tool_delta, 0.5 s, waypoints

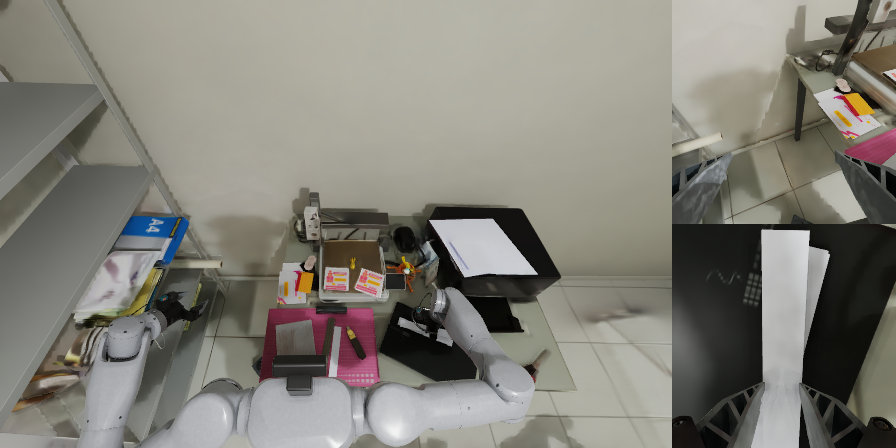R 396 1156 396, 0 100 1, 22 -1 98, 25. L -461 951 420, 28 61 74, 93 0 -36, 83. Camera 1219, 2 78 63, 100 -2 0

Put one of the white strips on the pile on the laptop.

R497501523500499522499
